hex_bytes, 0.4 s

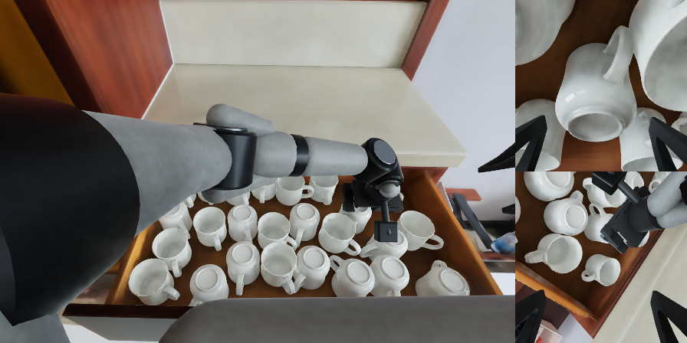R 440 350 298, -59 77 27, -57 -62 54, 88. L 270 528 388, -2 96 27, -100 -2 0, 82. Base. Camera 624, 1 72 70, 100 -1 0

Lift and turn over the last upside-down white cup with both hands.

8008008008008008000617ED7E389F8017AF7F9116800800800
